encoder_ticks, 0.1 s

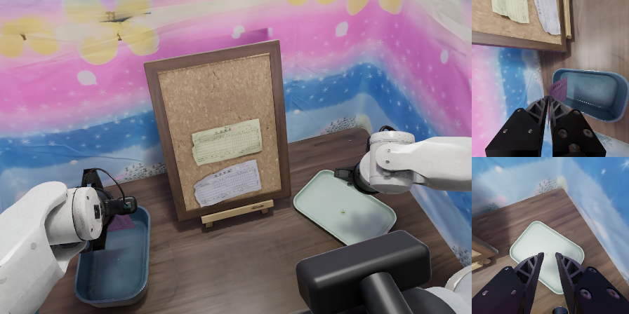R joints 31 -20 -45 -127 147 1 -68, 394 -283 150, 42 -20 -88, -42 -91 0, 24. L joints -79 -18 84 -123 -20 23 -37, 443 287 242, 57 -12 -82, -81 11 -58, 0. Camera -53 163 926, 61 -19 -77, -29 -96 0
2398,1816,1537,608,3726,2061,1270,24,1146,1841,3002,653,1815,2312,1621,0

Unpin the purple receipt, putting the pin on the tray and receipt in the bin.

2398,1816,1537,608,3726,2061,1270,24,1101,1844,3058,630,1858,2292,1640,0
